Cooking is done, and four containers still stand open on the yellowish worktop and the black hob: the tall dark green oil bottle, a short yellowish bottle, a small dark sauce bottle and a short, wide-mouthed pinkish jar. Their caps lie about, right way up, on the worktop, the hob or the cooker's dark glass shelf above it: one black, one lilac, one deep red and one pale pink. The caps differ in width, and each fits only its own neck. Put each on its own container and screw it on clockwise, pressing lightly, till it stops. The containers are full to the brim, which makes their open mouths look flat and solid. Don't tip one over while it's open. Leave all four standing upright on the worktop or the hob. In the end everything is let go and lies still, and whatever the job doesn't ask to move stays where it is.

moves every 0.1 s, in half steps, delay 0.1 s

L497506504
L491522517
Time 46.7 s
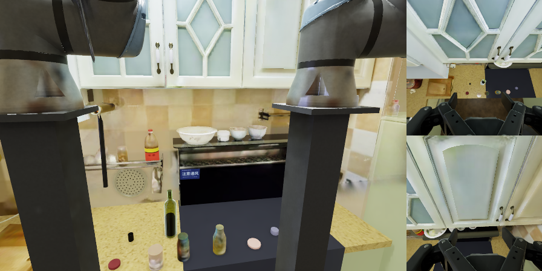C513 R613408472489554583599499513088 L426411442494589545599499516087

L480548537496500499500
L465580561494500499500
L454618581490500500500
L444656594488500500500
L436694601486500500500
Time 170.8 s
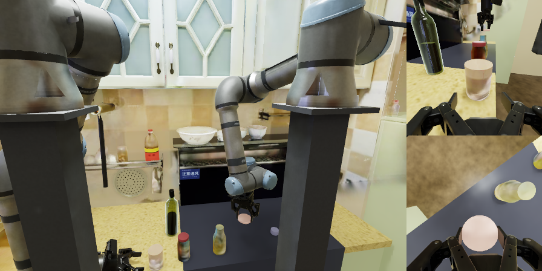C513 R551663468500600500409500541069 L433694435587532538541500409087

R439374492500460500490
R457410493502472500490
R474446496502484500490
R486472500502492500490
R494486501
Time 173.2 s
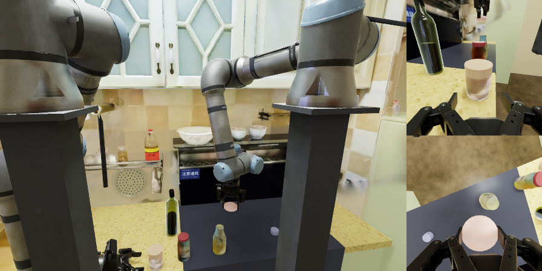C513 R531650470500600501402500518069 L433694435587532538541500409087

R235586486498470500490
R303562479498478500490
R256566457498474500490
R220568429498470500490
R268554433500476500490
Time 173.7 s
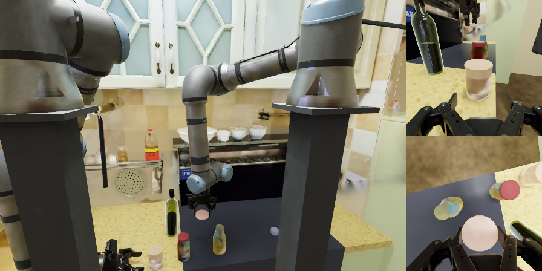C513 R494661470500600500400500504069 L433694435587532538541500409087

R248552407500472498490
R255544388500472498490
R311534405500478498490
R328528402498480498490
R372522418498486500490
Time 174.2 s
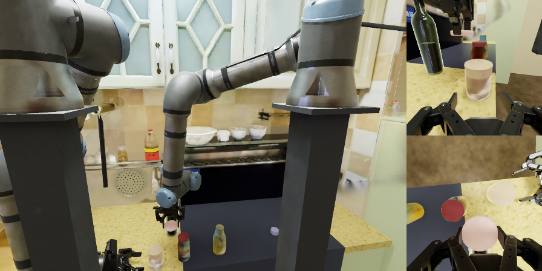C513 R455668456500600500401500489069 L433694435587532538541500409087

R415516439498490500490
R448512459498494500490
R476508474
R490506484
R500506490
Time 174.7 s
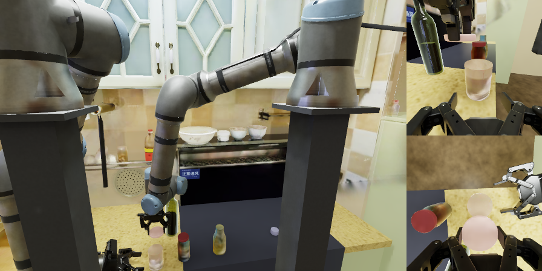C513 R444669450500600500401500485069 L433694435587532538541500409087

R503506492
R505506493
R505506495
R505506495
R505504495
R503504496
R503504496
R503504496
R503504496
R503504496
R503502496
R503502496
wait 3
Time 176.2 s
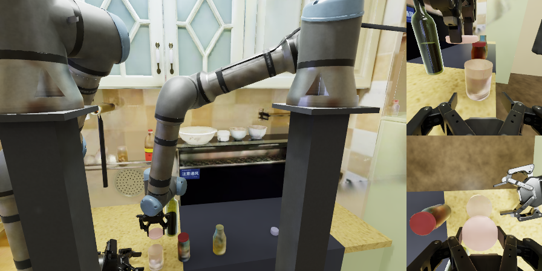C513 R444670449500600500401500485069 L433694435587532538541500409087

hold
R503522480
R506562442
R509582424
R505572434
R504552452
R502530474
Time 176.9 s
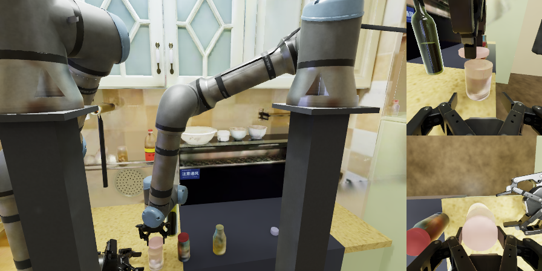C513 R445678442500600499401500485069 L433694435587532538541500409087

R500514488
R499506494
hold
hold
hold
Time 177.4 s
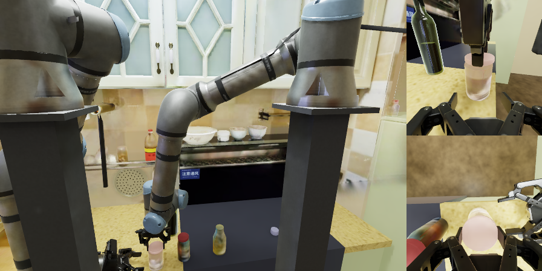C513 R445681439500600499401500485069 L433694435587532538541500409087

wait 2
R498500502
R498502502
hold
R500504502
R502506500
R502506500
R502506500
R502506500
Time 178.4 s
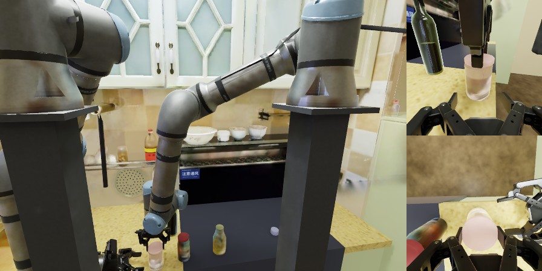C513 R445681439500600500401500485069 L433694435587532538541500409087

R502506500
R502506500
R500506500
R500506500
R500504500
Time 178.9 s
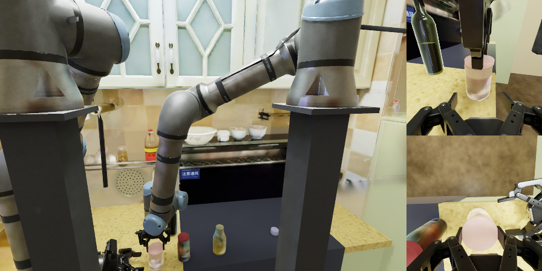C513 R445682439500600500401500485069 L433694435587532538541500409087

R502504500
R502504500
R502506500
R502504500
R502504500
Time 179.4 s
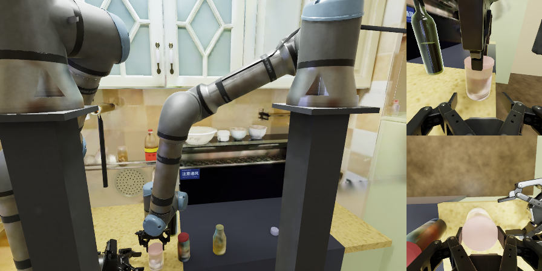C513 R445683439500600500401500485069 L433694435587532538541500409087

hold
hold
R502500500500500500514
R502500500500500500511
R502502500500500500511
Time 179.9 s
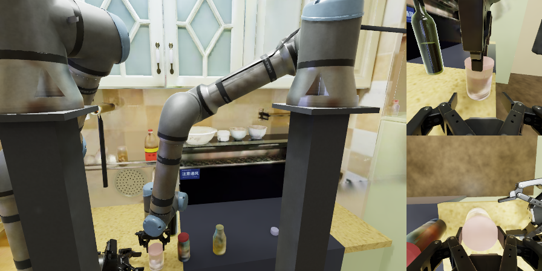C513 R445683439500600500401500485069 L433694435587532538541500409087

R502504500500500500511
R502506500500500498511
R500506500
R500508500
R500508500
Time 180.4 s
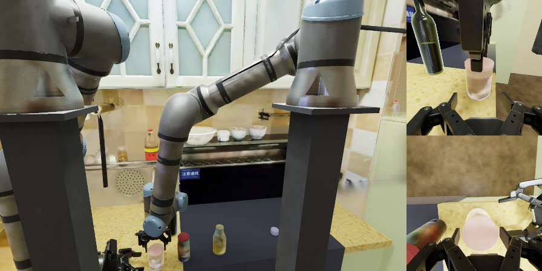C513 R445684439500600499401500485080 L433694435587532538541500409087

R500508502
R500508502
R502506502
R502504502
hold
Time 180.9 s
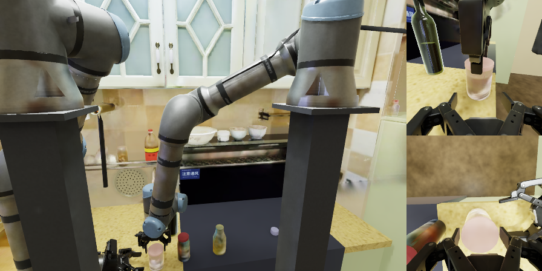C513 R445685439500600500401500485080 L433694435587532538541500409087

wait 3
L517504507503500496500
L553510523506500489500
L592514534509500481500
L602514535509500481500
L582510528507500485500
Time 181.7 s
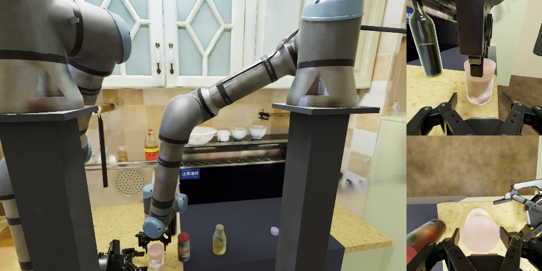C513 R445685439501600500401501485080 L438695438588528539541500409087

L556506517504500490500
L531504509501500494500
L516502503
L508502501
L504500499
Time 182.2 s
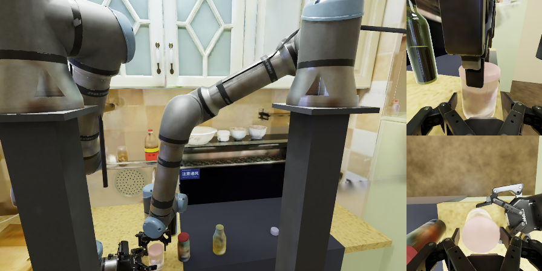C513 R445685439501600500401501485080 L447696441589522540541500409087

hold
L502500500500500500460
L502500500500500500460
L502500500500500500460
hold
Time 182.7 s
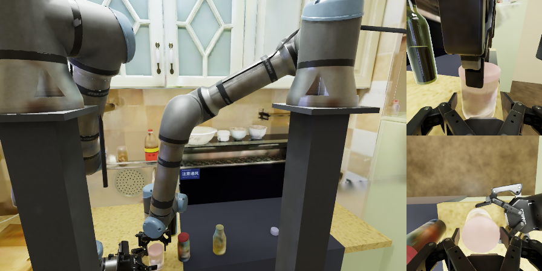C513 R445685439501600500401501485080 L447696441589522540541500409083

L502500498500500500460
L500500498500500500460
L500500498500500500460
L500500498500500500460
hold
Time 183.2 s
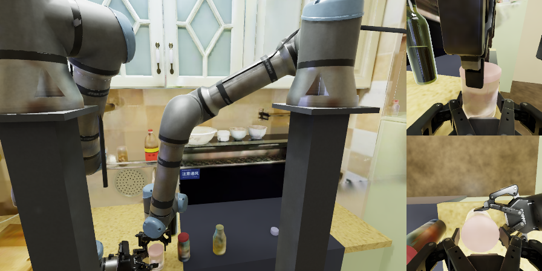C513 R445685439501600500401501485080 L447696440589522540541500409065

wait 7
R500500500500500502491
R500498500500500502491
R500498500500500500487
R500498500500500500487
R500498500500500500491
hold
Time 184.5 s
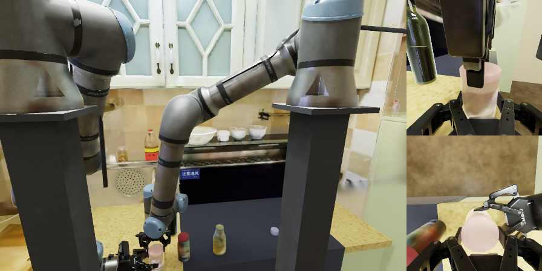C513 R445685439500600500401500485070 L447696440589522540541500409065

R500498500500540500500
R500498500500580500500
R500498500500618500500
R500500500500642500500
R500500500500616500500
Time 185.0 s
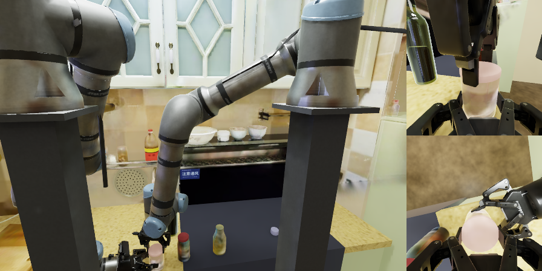C513 R445685439500600500401500512069 L447696440589522540541500409065

R500500500500582500500
R500502500500546500510
R500502500500522500510
R500502500500510498510
R500502500500504498510
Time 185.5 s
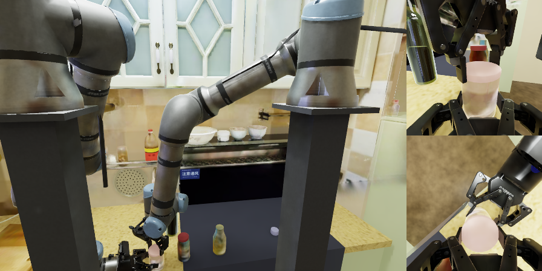C513 R445685439500600500414500551070 L447696440589522540541500409065

R502502500500502498508
hold
hold
hold
R502502500500500500491
R502500500500500500491
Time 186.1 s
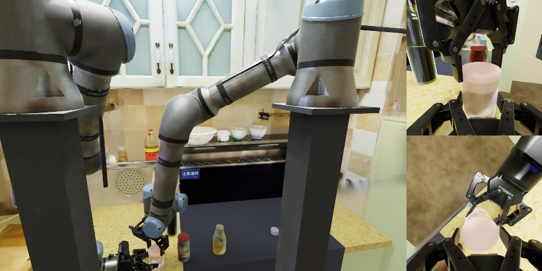C513 R445685439500600500415500552080 L447696440589522540541500409065

R502500500500500500487
R502500500500500500487
R502500500500500500491
hold
R502500500500540500500
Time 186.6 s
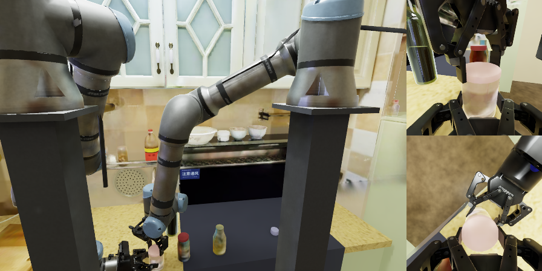C513 R445685439500600500415500552069 L447696440589522540541500409065

R502500500500580500500
R502500500500618500500
R502500500500644500500
R502500500500616500500
R502500500500582500500
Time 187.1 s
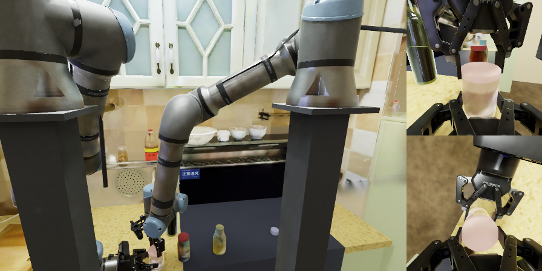C513 R445685439500600500449500586069 L447696440589522540541500409065

R502502500500548500511
R502502498500524500511
R502502498500510500511
R502502498500504500511
R502502500500502500508
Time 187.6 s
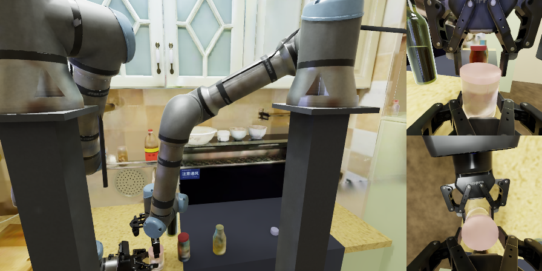C513 R445685439500600500468500595076 L447696440589522540541500409065

R500502500
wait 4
R496502501
R498500502500500500491
R498500500500500500491
R498498500500500500487
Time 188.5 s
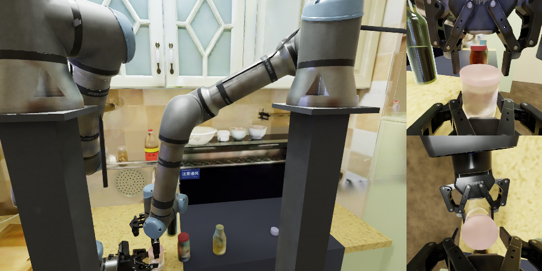C513 R445685439500600500468500595080 L447696440589522540541500409065

R500498500500500500487
R500498500500500500491
hold
R500498500500510500460
R500500500500522500460
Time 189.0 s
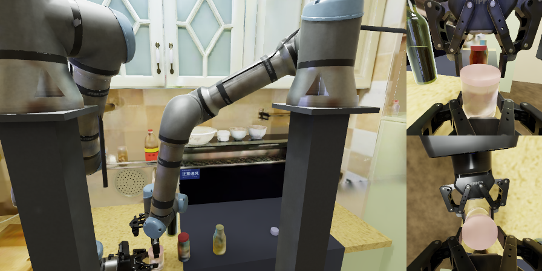C513 R445685439500600500468500595069 L447696440589522540541500409065

R500500500500542500460
R500500500500558500490
R500500500500572500490
R500500500500580500490
R500500500500582500490
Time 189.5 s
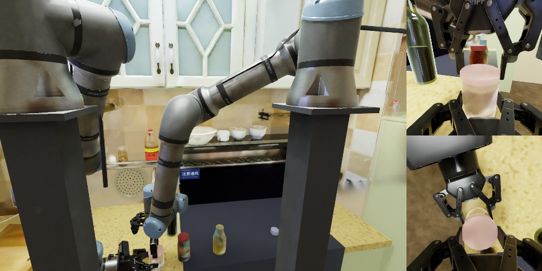C513 R445685439500600500491500600069 L447696440589522540541500409065

R500500500498584500490
R500500498498582500490
R500500498498580500490
R500500498500578500490
R500500498500576500490
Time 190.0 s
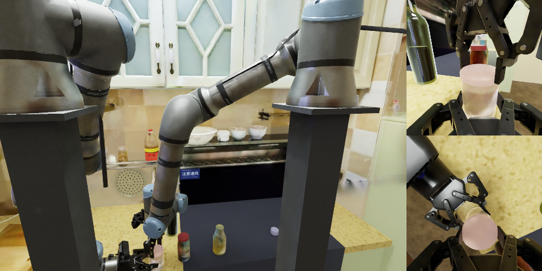C513 R445685439500600500533500594069 L447696440589522540541500409065

R500500498500572500490
R500500498500568500490
R498500498500564500490
R498500498500562500490
R498500498500562500490
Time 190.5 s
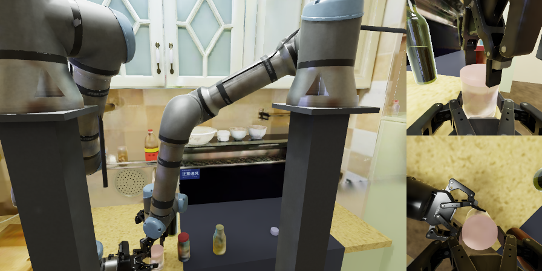C513 R445685440500600500565500576069 L447696440589522540541500409065

R498500498498562500490
R498500498498562500490
R498500498498562500490
R498500498500562500490
R498498498500562500490
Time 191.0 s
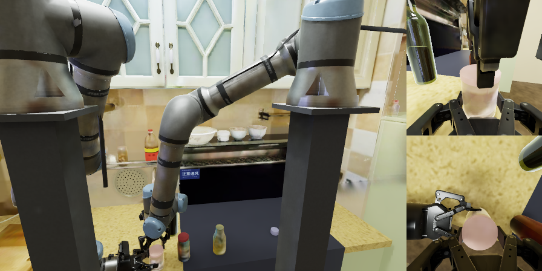C513 R445685440501600500588499548069 L447696440589522540541500409065

R498498498500562500490
R500500500500500500490
hold
R498500502500490500490
R498500502500490500490
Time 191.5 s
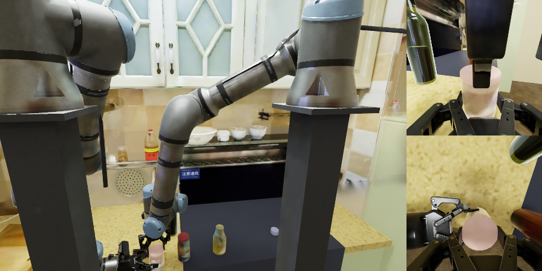C513 R445685440501600500591499541069 L447696440589522540541500409065

R498500502500494500490
R500500502500508500490
R500500500500520500490
R500500500500532500490
R500500500500500500490
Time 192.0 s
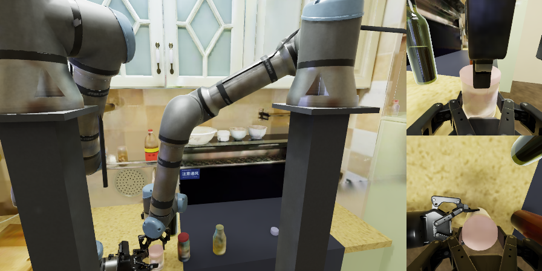C513 R445685440501600500591499541069 L447696440589522540541500409065

R500500500500500500490
R500498500500494500490
R500498500
R502498500500506500490
R502498500500516500490
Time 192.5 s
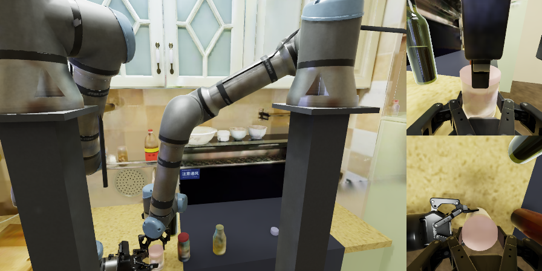C513 R445685440501600500592499539069 L447696440589522540541500409065

R500498500500526500490
R500500500500500500490
R500500500500500500490
R500498500
R500496502
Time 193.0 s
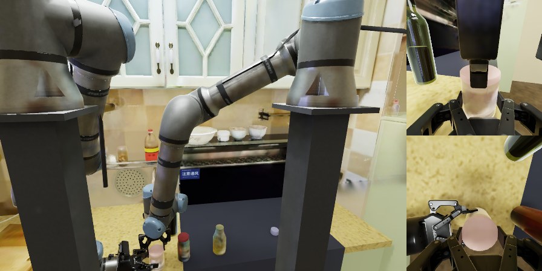C513 R445685440501600500594499534069 L447696440589522540541500409065

R500496502
hold
hold
R500496502500500500516 L500500502500500500522
R500496502500500500516 L500500502500500500522
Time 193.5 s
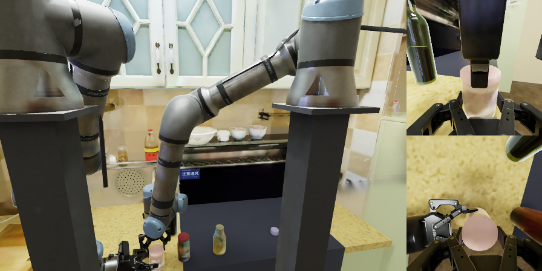C513 R445685440501600500593499536069 L447696440589522540541500409065

R498496502500500500516 L500500502500500500522
R498496502500500500516 L498500502500500500522
R498496502500500500516 L498500502500500500522
R498496502500500500505 L500500500500500500508
R496496501
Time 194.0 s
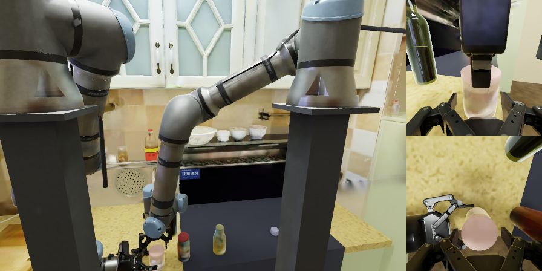C513 R445685440501600500593499536085 L447696441589522540541500409087

R498496502
hold
L469496489
L413482463
L385472446
L398474453
L427478463
L459486477
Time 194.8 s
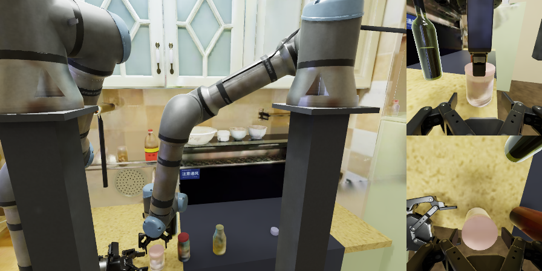C513 R445685440501600500593499536085 L436693436589522540541500409087

L480492488
L489496494
L494498497
L496498499
hold
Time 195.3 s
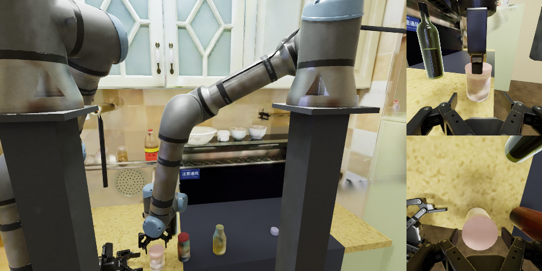C513 R445685440501600500593499536085 L433692434589522540541500409087

R502458500
R506416501
R527382509500496500478
R546362516500494502478
R571358524500492502478
R590360529500490502490
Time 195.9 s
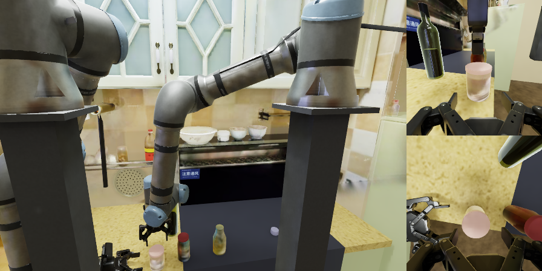C513 R447673441501600500593499537082 L433692434589522540541500409087

R575394523498492502485
R554428515498494500500
R533460508
R516480503
R508490501
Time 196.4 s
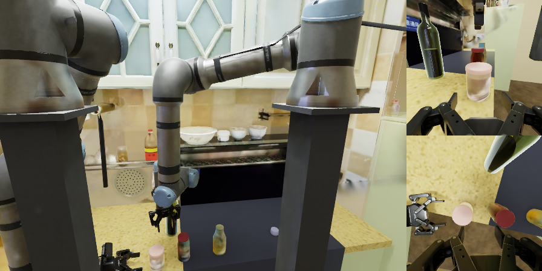C513 R457658444500600500592500540064 L432692434589522540541500409087

R504496501
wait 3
R507502507500502502500
R525506533500510502500
R555512570500522500500
R597522612500538500500
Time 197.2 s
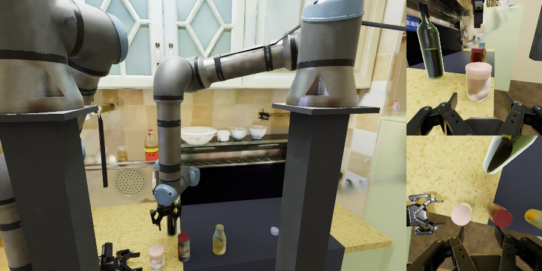C513 R458657446500600500592500539064 L432692434589522540541500409087

R643532652500554500500
R692542682500568500500
R662534647500556500500
R699540657500566500500
R739544660500574500500
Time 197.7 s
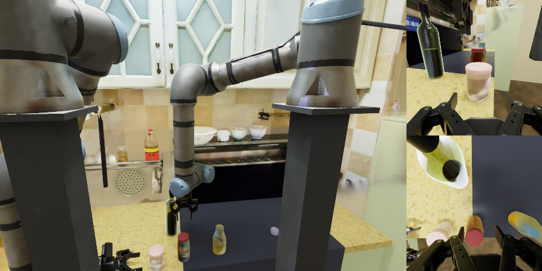C513 R478661468500600500599500514064 L432692434589522540541500409087

R700536625500562500500
R746542629500572498500
R686532588500554498500
R734540590500566498500
R782546586500578500500
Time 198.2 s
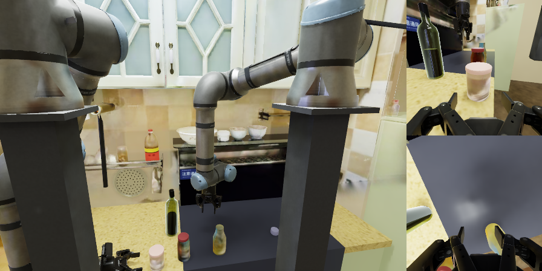C513 R510666488500600500598500480064 L432692434589522540541500409087

R737538564500564500500
R775544552500574500500
R702532530498554500500
R736538517498564500500
R761540501498570500500
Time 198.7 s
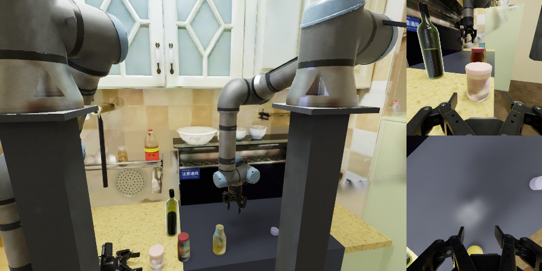C513 R546672498500600500585500448064 L432692434589522540541500409087

R714534495498556500500
R729536480500562500500
R723536466500560500500
R716534457500560500500
R692530453500554500500
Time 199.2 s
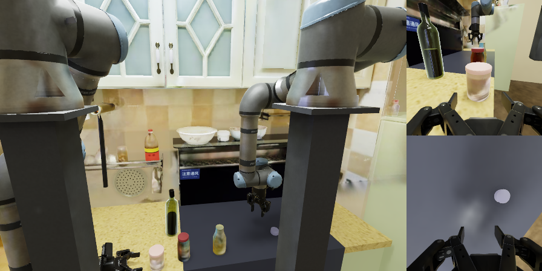C513 R581677498500600500564500423064 L433692434589522540541500409087

R647524458500542500500
R597518468500528500500
R557512477500516500500
R529508487498508500500
R514506490
